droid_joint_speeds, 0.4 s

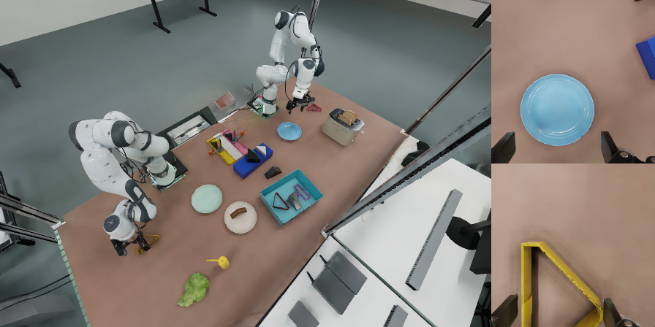R joints -36 13 -8 -151 6 165 39, 300 -830 15, 0 0 -100, -100 -4 0, 84. L joints -60 -40 37 -150 24 113 -15, 342 401 272, 0 0 -100, -42 -91 0, 84. Camera 871 -572 1204, -40 38 -83, 68 73 0

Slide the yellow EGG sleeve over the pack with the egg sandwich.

[0.00, 0.00, 0.00, 0.00, 0.00, 0.00, -0.01, 0.00, 0.00, -0.02, 0.01, 0.00, 0.01, 0.00, 0.01, 0.00]
